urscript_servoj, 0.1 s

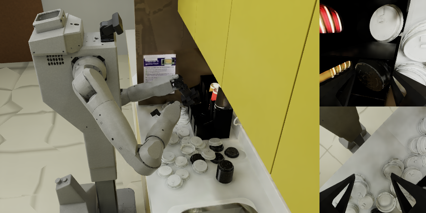R joints -44 -50 72 118 10 -16 79, 351 -70 120, -27 27 -92, 71 70 0, 89. L joints 6 9 -6 -103 -82 5 74, 614 214 98, 56 -2 -83, -83 5 -56, 77. Camera 126 -1529 1305, 12 82 -56, 99 -15 0
servoj([-0.7739, -0.8756, 1.2610, 2.0596, 0.1672, -0.2850, 1.3856]) # right
rq_move(3) # right
servoj([0.1117, 0.1589, -0.1016, -1.7946, -1.4316, 0.0866, 1.2923]) # left
rq_move(38) # left

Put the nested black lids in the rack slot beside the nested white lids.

rq_move(0) # right
servoj([0.1057, 0.1588, -0.1035, -1.7827, -1.4332, 0.0860, 1.2811]) # left
rq_move(49) # left
